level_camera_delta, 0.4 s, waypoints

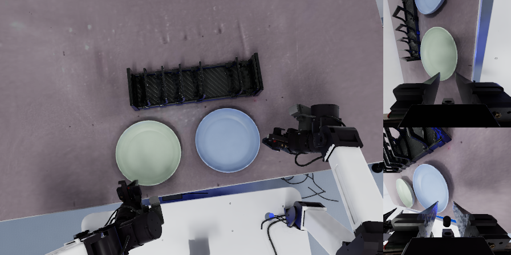R 228 856 88, -54 84 8, 83 55 -12, 36. L -151 854 -41, 4 80 60, 14 59 -80, 37. Camera 929, 0 99 15, 100 0 0

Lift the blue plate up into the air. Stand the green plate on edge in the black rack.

R499500499499499501499 L515503489493512513499
